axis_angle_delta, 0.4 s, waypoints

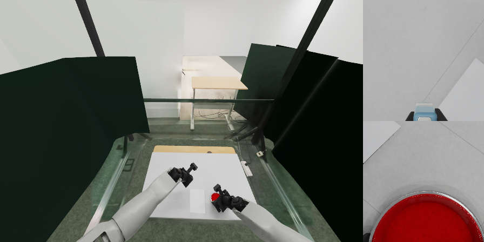R 486 -177 17, 46 34 -82, 61 -80 1, 80. L 574 4 124, 33 -48 -82, -82 -57 0, 14. Base. Camera 155 60 951, 79 0 -62, 0 -100 -1

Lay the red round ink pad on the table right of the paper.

right position: -0.1 0.0 -0.2; rotation: -0.86 0.30 -0.41 0.8; gripper: 7.8
left position: 0.0 -0.1 0.1; rotation: -0.59 0.54 0.60 0.8; gripper: 0.0
base: 0.0 0.0 0.0
